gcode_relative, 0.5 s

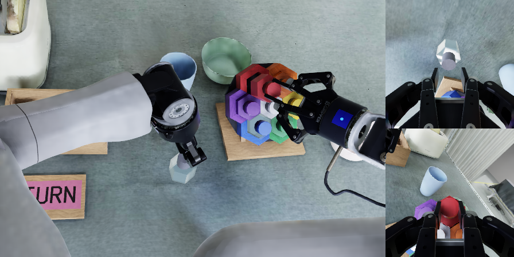R 475 -118 177, 73 60 -33, 66 -48 57, 27. L 406 46 96, 11 -24 -96, 92 38 1, 41. Camera -24 178 845, 53 -17 -83, -11 -99 13

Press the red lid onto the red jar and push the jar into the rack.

T1 G91 G1 X0.0 Y0.0 Z0.0 A0.0 B0.0 C0.0 S0.0
T2 G91 G1 X-0.1 Y-0.7 Z-5.7 A0.5 B0.5 C-0.4 S39.7
